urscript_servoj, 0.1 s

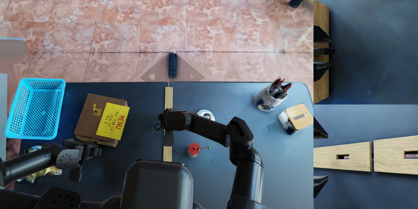R joints -62 -19 100 -74 56 -14 53, 506 -37 42, 43 2 -90, -4 100 0, 58. L joints -59 83 -107 -120 -83 -20 -33, 309 334 49, 37 -6 -93, 16 99 0, 33. Camera 40 -1 1257, 40 2 -92, 8 -100 1
servoj([-1.0855, -0.3340, 1.7516, -1.2901, 0.9857, -0.2402, 0.9325]) # right
rq_move(113) # right
servoj([-1.0291, 1.4427, -1.8736, -2.0903, -1.4475, -0.3573, -0.5821]) # left
rq_move(174) # left

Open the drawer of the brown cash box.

rq_move(110) # right
servoj([-1.0208, 1.4198, -1.8782, -2.0641, -1.4498, -0.3439, -0.5740]) # left
